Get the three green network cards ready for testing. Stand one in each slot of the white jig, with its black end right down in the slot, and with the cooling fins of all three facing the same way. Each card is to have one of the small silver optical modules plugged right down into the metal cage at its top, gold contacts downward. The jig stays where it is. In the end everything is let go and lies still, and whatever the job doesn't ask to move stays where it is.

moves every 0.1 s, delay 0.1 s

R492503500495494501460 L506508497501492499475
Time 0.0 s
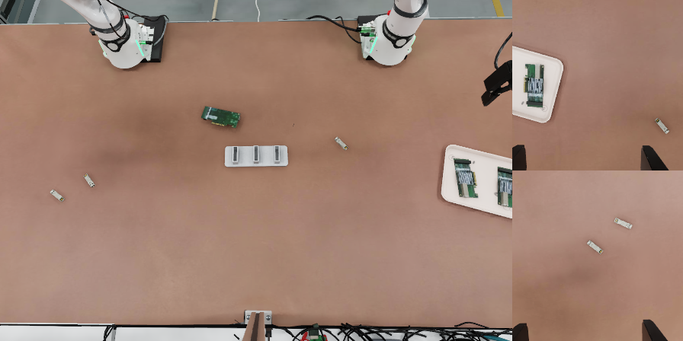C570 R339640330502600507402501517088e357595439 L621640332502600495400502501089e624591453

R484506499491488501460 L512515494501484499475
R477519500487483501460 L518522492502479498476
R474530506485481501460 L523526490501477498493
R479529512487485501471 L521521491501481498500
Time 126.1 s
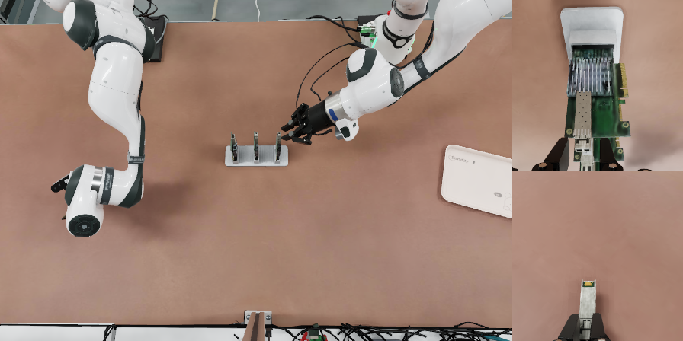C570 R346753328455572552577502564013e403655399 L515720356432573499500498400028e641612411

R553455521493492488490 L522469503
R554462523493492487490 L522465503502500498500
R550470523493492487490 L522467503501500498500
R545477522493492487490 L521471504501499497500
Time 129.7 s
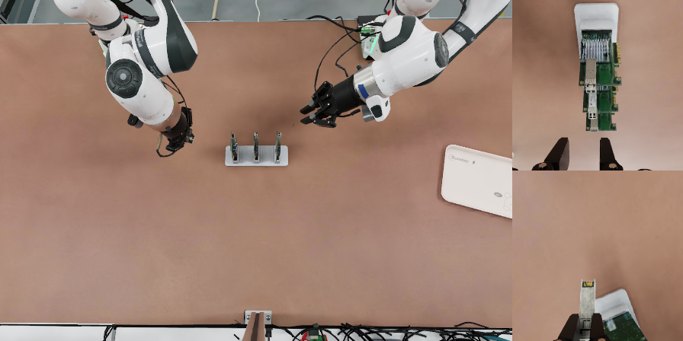C570 R445707348511599513532484593013e397602446 L527695357433574499500499400027e650601431

R539492510498494486490
R540493509499493486490
R543492509499493485490
R547492508498492485490
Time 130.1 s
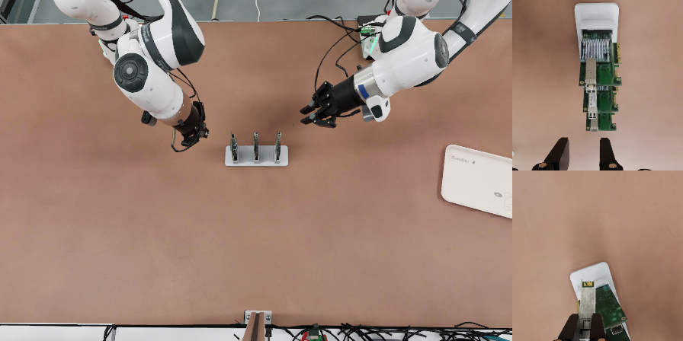C570 R455706351519597514525482595013e396601446 L527695357433574499500499400027e650601431

R539493505498494487490
R534498503498495488490
R528502501499496489490
R525505499499496491490
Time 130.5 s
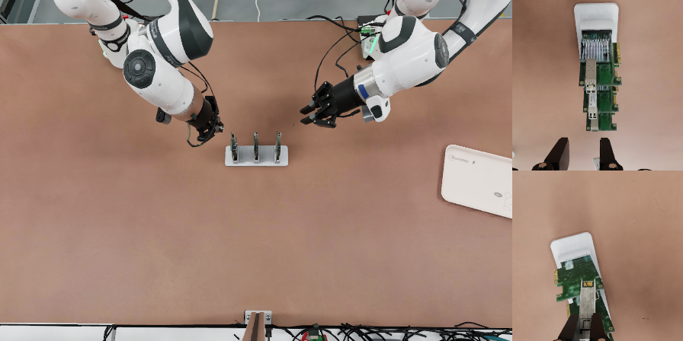C570 R467704354528595515517480596013e397601447 L527695357433574499499499400027e650601431

R521507497498497492490
R519508495498497493490
R517508494498498494490
R516510493498498495490
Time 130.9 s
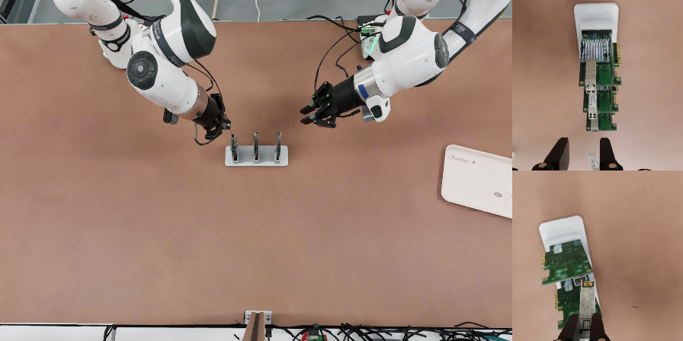C570 R472704357534593517512478597013e397602446 L527695357433574499499499400027e650601431

R515510492498498495490
R515511492497498495490
R514511491497498496490
R512510491497499496490
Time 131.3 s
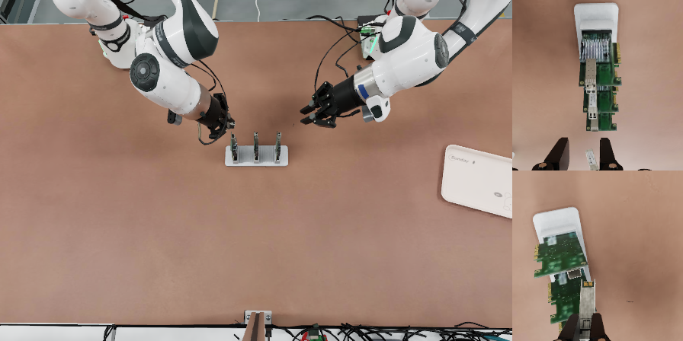C570 R475705358536592518510477597013e398602446 L527695357433574499499499400027e650601431

R510508490498500497490
R508507490498500497490
R507507489498500497490
R506507490498500497490
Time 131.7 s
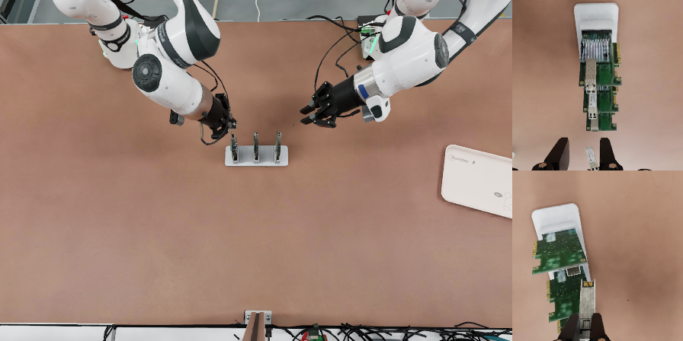C570 R476705358537591518509478597013e399603446 L527695357433574499499499400027e650601431

R506507490498500497490
R505507491
R504505494
R503503497
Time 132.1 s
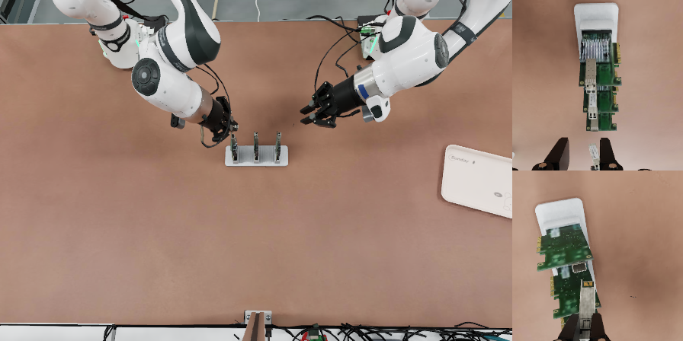C570 R477707356539591517509479597013e400603446 L527695357433574499499499400027e650601431

R502500499
R501498500
R500497501
R499497501
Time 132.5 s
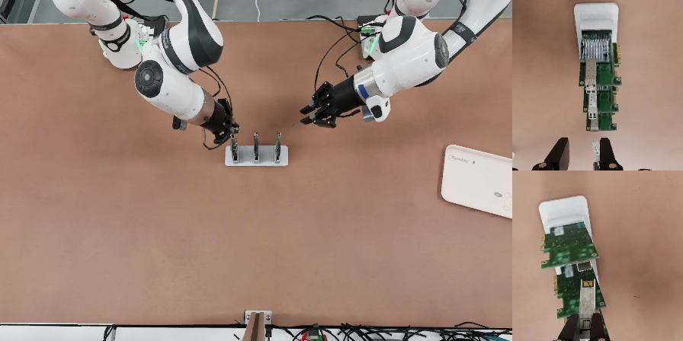C570 R478708355539591516509479597013e402604445 L527695357433574499499499400027e650601431

R499498502
R498498502
R499498502
R499498502
R499498502
R499498502
R497503504
R496507505
R496510506
R496512506
R497512505
R498511505
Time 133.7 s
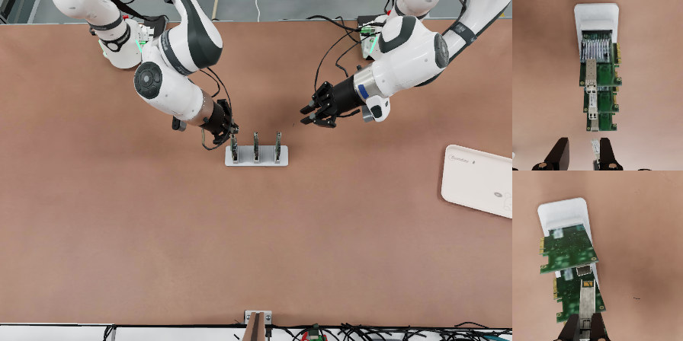C570 R477709355539591516509479597013e402604445 L527695357433574500499499400027e650601431

R499511504
R500511503
R500511503
R500511502
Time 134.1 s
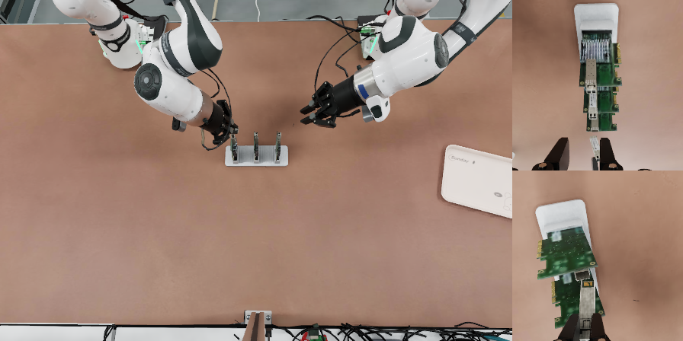C570 R477711356539591516509479597013e402604445 L527695357433574500499498400027e650601431

R499510501
R499510501
R499509500
R500508500
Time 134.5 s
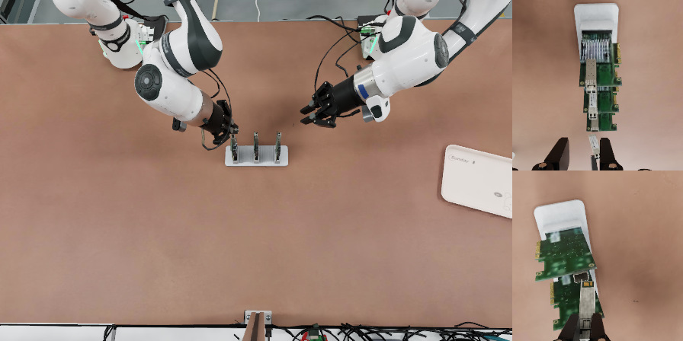C570 R477711356539590516509479597013e402604445 L527695357433574500499498400027e650601431

R500508500
R500508500
R499508500
R499506499
R500504499
hold
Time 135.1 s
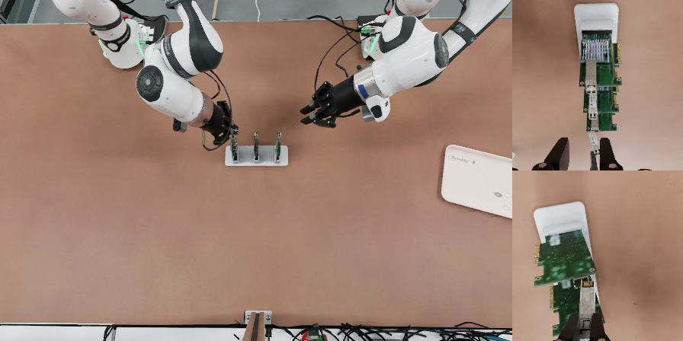C570 R477713357539591516509479597013e402605445 L527695357433574500499498400027e650601431

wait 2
R501501498
R502501496
R503501495
R504501494
R504501494
R505501494
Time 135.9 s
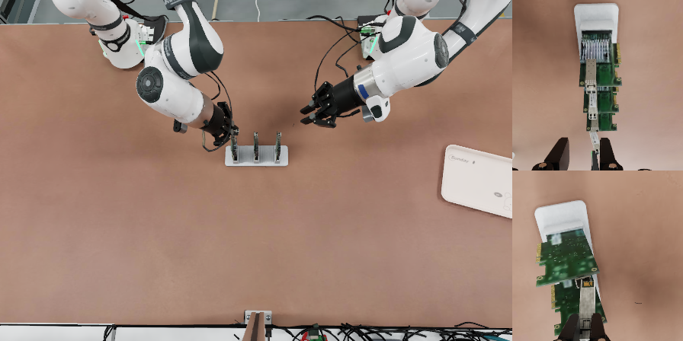C570 R477713356540590516509479597012e403605445 L527695357433574500499498400027e650601431

R504501495
R504502495
R503501497
R503500497500499499490
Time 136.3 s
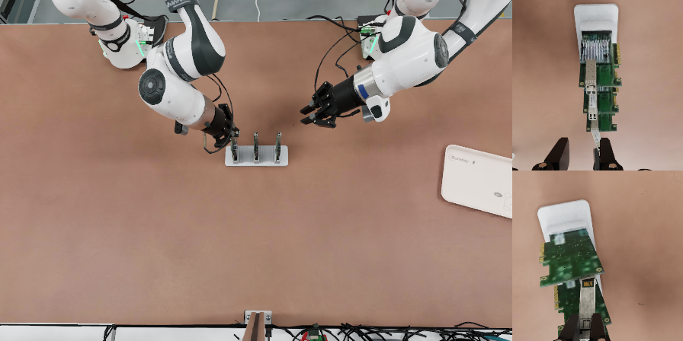C570 R478715355539591515509479597012e404606444 L527695357433574499499498400027e650601431

R501500499499499498490
R500501499498499497490
hold
hold
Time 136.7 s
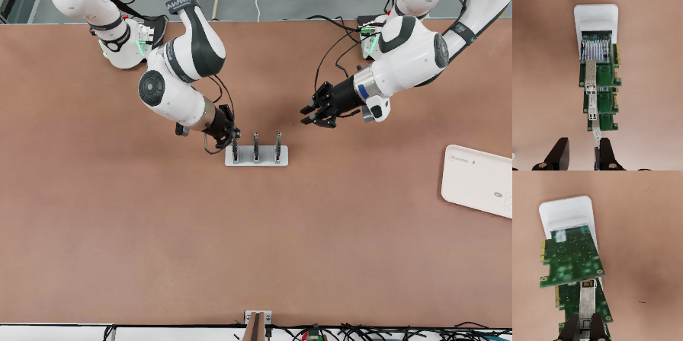C570 R478715354541590515508480598012e404606444 L527695357433574499499498400027e650601431

R498500501
R498500501
R498500501
R497500501
